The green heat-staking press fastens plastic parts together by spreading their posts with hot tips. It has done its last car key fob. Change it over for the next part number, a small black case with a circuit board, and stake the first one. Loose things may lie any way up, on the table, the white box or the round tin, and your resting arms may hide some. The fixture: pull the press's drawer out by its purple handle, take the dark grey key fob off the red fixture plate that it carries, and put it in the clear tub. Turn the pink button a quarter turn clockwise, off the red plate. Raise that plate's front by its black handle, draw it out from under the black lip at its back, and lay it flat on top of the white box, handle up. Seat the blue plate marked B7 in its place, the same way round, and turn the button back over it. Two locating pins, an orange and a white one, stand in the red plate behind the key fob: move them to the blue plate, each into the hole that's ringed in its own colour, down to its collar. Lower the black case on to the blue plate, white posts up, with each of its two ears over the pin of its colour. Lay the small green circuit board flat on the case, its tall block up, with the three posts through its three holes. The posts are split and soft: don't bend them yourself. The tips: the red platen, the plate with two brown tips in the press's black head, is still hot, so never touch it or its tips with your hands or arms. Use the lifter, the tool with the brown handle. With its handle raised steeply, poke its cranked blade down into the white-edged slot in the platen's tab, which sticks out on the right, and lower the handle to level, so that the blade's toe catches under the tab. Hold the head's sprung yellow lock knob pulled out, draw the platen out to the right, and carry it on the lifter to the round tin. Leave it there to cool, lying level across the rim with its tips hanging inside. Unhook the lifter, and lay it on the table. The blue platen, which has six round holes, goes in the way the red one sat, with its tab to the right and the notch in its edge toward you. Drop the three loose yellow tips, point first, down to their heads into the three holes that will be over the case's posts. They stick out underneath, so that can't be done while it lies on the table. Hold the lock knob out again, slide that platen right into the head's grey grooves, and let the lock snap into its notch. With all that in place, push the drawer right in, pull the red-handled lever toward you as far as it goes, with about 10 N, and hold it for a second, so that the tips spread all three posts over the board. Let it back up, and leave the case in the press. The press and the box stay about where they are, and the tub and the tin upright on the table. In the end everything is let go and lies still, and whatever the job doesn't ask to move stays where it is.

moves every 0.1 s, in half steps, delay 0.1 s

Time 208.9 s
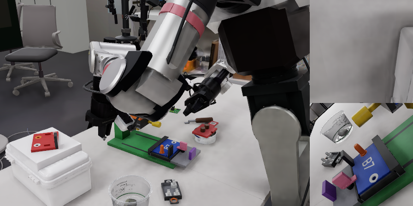C523 R531621516444526421447562558040e593552541 L467614456485599503433492426007e494552390

L658544568503512500494e577548544
L652522573509510502494e576540543
L640502574513510503494e573530541
L624488569514508501494e565522537
L603480557514506501494e555516531
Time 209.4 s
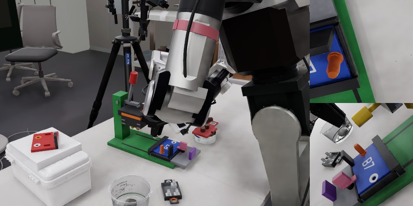C523 R531621516444526421447562558040e593552541 L505619475483598513427497432007e511562400

L576480543512504502494e541510523
L544486525507502501494e524504514
L517494508e508502506
hold
hold
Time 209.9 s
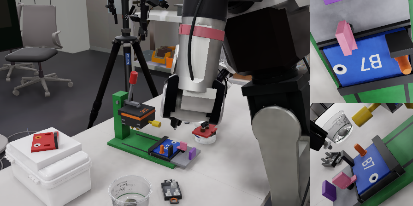C523 R531621516444526421447562558040e593552541 L515616481483597519426500433007e518564405

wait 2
L498510506e501500508
L498532524e500502523
L498554544e500504541
L500566548e502502548
L499560543e502502545
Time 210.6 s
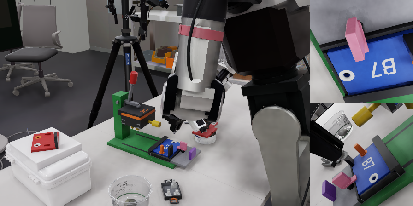C523 R531621516444526421447562558040e593552541 L515626488483597519426500433007e518565409

L500538528e502500532
L500514513e500500516
L499502504
hold
hold
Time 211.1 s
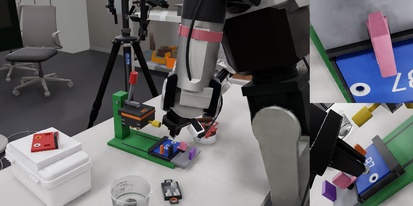C523 R531621516444526421447562558040e593552541 L515631491483597519426500433007e519565414

hold
L502504501
L500508500
L500508500
L500508500
L502508501498500499493
L502508501
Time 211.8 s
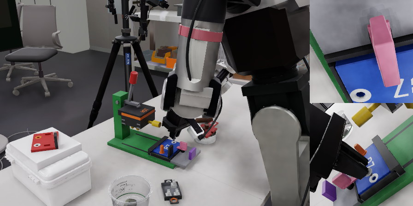C523 R531621516444526421447562558040e593552541 L515633491483597519426500433007e519565415

L499506502
L500506500
L500506500
L500506500
L500508500
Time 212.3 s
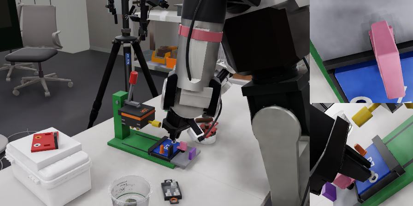C523 R531621516444526421447562558040e593552541 L515635491483597518426500433007e519565415

L502506501
L502506501
L499508502
L499506502
hold
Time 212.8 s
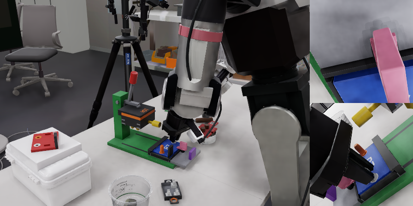C523 R531621516444526421447562558040e593552541 L515636491483597518426500433007e519565415

L500500500
hold
L500498500
hold
L500498500500500500514
L500500500500500500509
L500500500500500500505
hold
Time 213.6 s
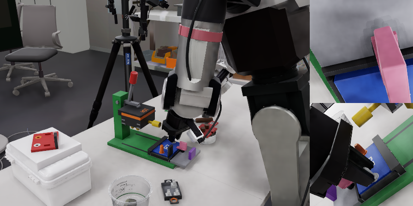C523 R531621516444526421447562558040e593552541 L515636491483597519426500433016e519565415

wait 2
L501492496
L504482495
L508458491
L511438486
L508446481493514497500
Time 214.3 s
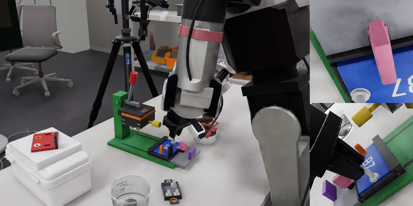C523 R531621516444526421447562558040e593552541 L516628490483597518426500433016e517564414

L501462473485528493500
L493464474485532493500
L494464475485532493500e436488510
L494480488491516498500e450490511
L493494499
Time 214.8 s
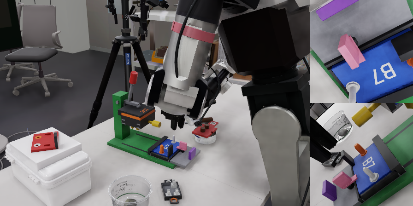C523 R531621516444526421447562558040e593552541 L516619484492599509412497453016e510563413

hold
hold
hold
L477502468500500497500e494498462
L434500406501498498500e490490394
L426496391e493482378
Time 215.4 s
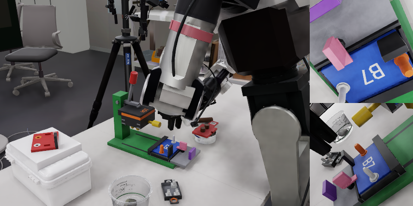C523 R531621516444526421447562558040e593552541 L509619475493599509412498453016e507562409

L465498441e499488438
L495498491
hold
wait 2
L500506484502504501500e502494478
L498516439503514500500e505478430
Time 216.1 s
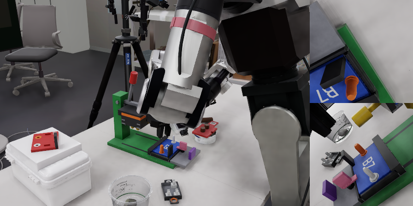C523 R531621516444526421447562558040e593552541 L505619467492599510412498453016e507557391

L501524388502526501500e507452380
L512516358502532501500e510426357
L529500359501538498500e511406362
L537488384503536497500e507406393
L531486427503522497500e503434436
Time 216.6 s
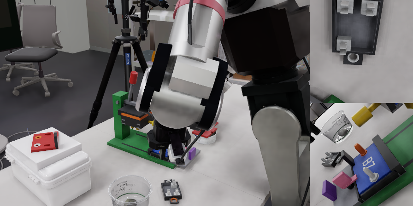C523 R531621516444526421447562558040e593552541 L509621436497599515402499482016e508544367

L514492470500508497500e502472476
L501498496
hold
hold
hold
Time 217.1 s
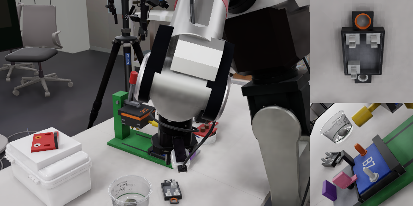C523 R531621516444526421447562558040e593552541 L511620432498599515401501486016e509538360

L501502498e503500500
L504506495498492496500e506502499
L510514490496484489500e511504499
L517522485495476483500e518506499
L522526482495468478500e524506499
L526528480493462474500e528508500
L531530481491454470500e533510501
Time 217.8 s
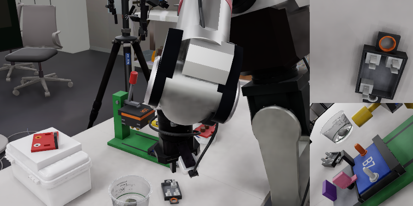C523 R531621516444526421447562558040e593552541 L516626428512599512409516462016e514539360

L535528482492448465500e537510502
L537526483493442464500e540508501
L537524486492434462500e543506501
L534520489491428460500e546508504
L529514495493424458500e547506505
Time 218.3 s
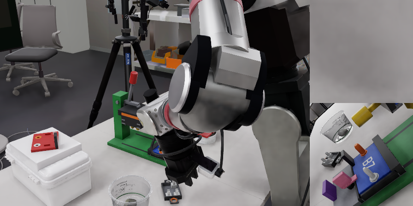C523 R531621516444526421447562558040e593552541 L526632425538590520454537419016e524542361

L522510498493422458500e549506506
L513508500493418458500e551504507
L503506500494414457500e549502509
L494504498497414459500e549498509
L483504492496414463500e549496509
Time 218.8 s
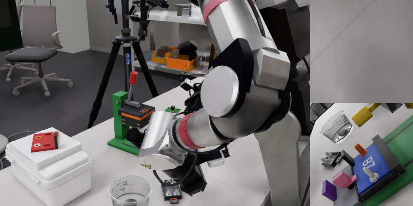C523 R531621516444526421447562558040e593552541 L528633426545574551539535415016e537542363

L477502484496414463500e549494509
L469502475498416468500e545494511
L465504467498420470500e542492511
L466504460499426473500e538494510
L467504455500432477500e535492510
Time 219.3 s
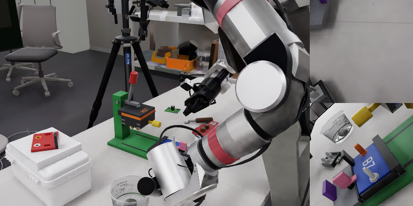C523 R531621516444526421447562558040e593552541 L520634420517564575594513468016e548541366

L469504452499438482500e531492509
L476504453500448484500e527492509
L483502458500458487500e521494506
L488502467499470492500e516496505
L495502481500484497500e510498503
